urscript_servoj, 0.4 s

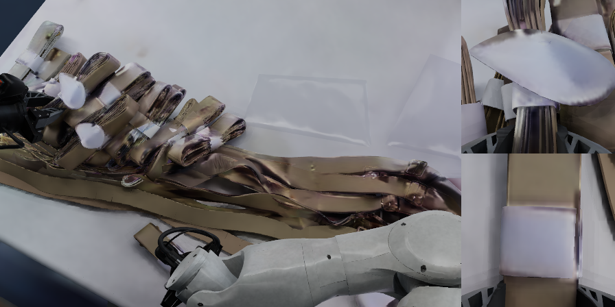R joints -14 -67 -19 -125 122 35 -62, 224 61 27, 15 26 -95, 86 -52 0, 40. L joints 73 -27 -83 -85 -25 38 -56, 491 368 139, 54 -45 -71, -64 -76 0, 23. Camera 154 -36 924, 35 5 -94, 14 -99 0
servoj([-0.2396, -1.1672, -0.3309, -2.1737, 2.1321, 0.6048, -1.0801]) # right
rq_move(127) # right
servoj([1.2826, -0.4692, -1.4512, -1.4909, -0.4422, 0.6623, -0.9791]) # left
rq_move(181) # left

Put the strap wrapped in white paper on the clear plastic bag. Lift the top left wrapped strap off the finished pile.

servoj([-0.2406, -1.1623, -0.3291, -2.1756, 2.1297, 0.6055, -1.0795]) # right
rq_move(255) # right
servoj([1.2823, -0.4702, -1.4535, -1.4937, -0.4444, 0.6656, -0.9784]) # left
rq_move(255) # left
